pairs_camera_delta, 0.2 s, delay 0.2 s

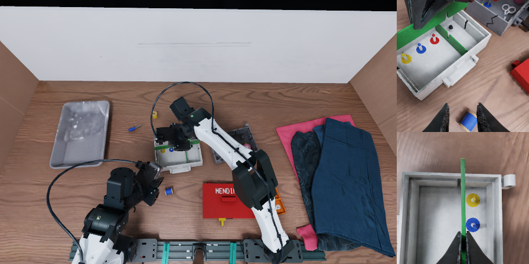R -109 51 836, -53 41 74, -18 -91 38, 3. L -135 158 725, 46 -23 86, 82 47 -32, 21. Camera 876, 1 -45 -89

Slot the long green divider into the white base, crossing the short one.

R: position x=-1 y=+12 z=+16 rotation rx=-2.0 ry=+0.9 rz=-0.5 grip=-3 | L: position x=+0 y=+0 z=+0 rotation rx=+0.0 ry=+0.0 rz=+0.0 grip=-1
